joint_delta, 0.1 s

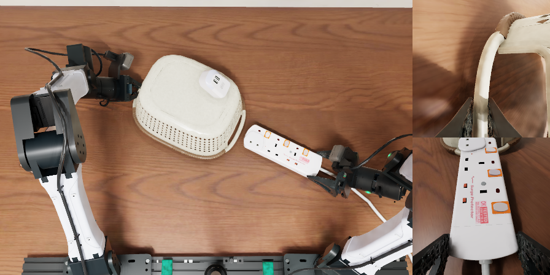R joints -37 111 41 -41 -60 -113, 250 -256 33, 38 78 -49, 90 -44 -1, 64. L joints 9 134 87 -30 52 15, 471 203 23, 27 -75 -61, -31 -66 68, 12. Camera 36 37 893, 32 -1 -95, 0 -100 1

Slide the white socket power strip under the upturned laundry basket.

R497502502494498494459 L500500500500500500488
